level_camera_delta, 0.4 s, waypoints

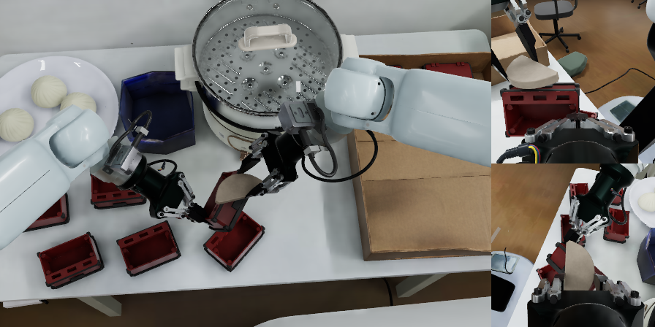R -1 894 341, -55 82 -16, -30 -2 95, 45. L -66 963 289, 70 64 -31, -43 4 -90, 3. Camera 1094, 0 92 39, 100 0 0

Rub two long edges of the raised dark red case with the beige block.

R503509504500500500455 L500500500500500500497
